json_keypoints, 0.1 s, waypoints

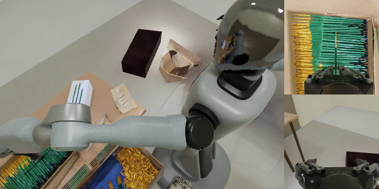R 304 -559 412, 71 40 -57, 50 -87 1, 101. L 459 643 256, 1 0 -100, -100 -10 -1, 13. Camera -23 452 1163, 36 -37 -86, -72 -69 0
{"right": {"points": [218.5, -607.7, 481.2, 273.7, -506.7, 411.8, 334.1, -611.6, 412.7]}, "left": {"points": [458.8, 643.0, 376.1, 442.8, 641.8, 256.0, 476.1, 645.1, 256.1]}}

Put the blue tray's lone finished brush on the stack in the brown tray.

{"left": {"points": [458.3, 643.2, 376.4, 442.1, 641.7, 256.3, 475.8, 645.1, 256.5]}}
